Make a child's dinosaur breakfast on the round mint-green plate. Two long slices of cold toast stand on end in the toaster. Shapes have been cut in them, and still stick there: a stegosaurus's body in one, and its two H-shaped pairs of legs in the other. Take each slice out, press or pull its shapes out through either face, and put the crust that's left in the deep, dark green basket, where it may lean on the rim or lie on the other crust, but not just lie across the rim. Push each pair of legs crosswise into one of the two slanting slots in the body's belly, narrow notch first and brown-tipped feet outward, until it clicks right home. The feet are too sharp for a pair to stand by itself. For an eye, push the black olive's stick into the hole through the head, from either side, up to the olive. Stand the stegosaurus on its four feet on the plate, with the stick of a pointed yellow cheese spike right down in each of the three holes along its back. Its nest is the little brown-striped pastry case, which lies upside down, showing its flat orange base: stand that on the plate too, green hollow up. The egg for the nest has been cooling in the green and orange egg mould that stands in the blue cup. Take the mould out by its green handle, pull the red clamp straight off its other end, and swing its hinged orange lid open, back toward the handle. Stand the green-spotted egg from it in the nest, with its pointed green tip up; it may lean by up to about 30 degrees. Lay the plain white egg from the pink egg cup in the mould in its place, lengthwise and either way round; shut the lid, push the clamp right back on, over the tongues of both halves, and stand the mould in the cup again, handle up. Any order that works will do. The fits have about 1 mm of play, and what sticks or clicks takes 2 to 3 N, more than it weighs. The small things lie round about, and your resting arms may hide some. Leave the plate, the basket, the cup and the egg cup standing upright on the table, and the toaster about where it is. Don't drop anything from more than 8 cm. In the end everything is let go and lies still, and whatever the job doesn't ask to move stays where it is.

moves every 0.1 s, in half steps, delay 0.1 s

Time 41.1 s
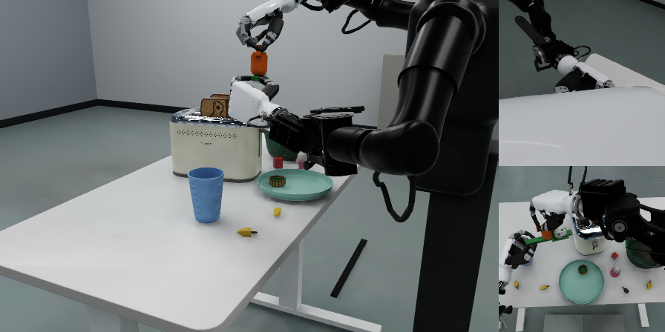C518 R507520519498561421401489495000e591496590 L504533515518448584402490515014e556546411

R498506488
R499502494
hold
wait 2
R502482504
R502462508
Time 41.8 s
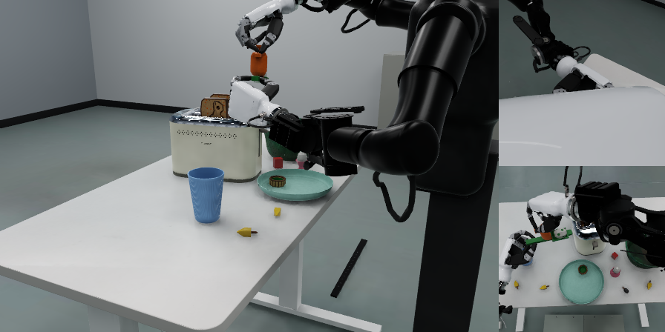C518 R507520518498561421401489494000e591495589 L504533515518448584402490515014e557546411

R501450515496504502514
R502452521491506500506
R503462530486508499509
R502468538481510499510
R502488542479510500521
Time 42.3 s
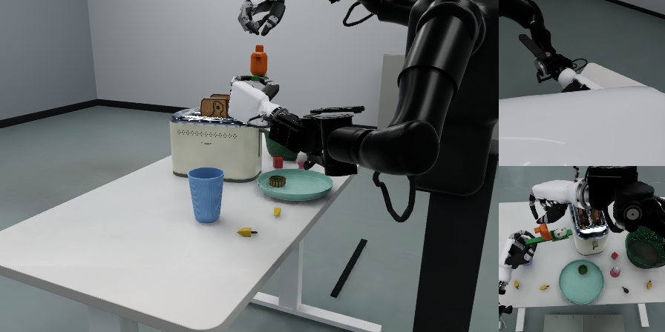C518 R508510522495555417400490499006e593492591 L505533515519448583402490515014e556546411

R502502542478510498518e530512536
R505528543478510496526e531522538
R504546546478510498520
R505564543478510496517
R505570540480510497509
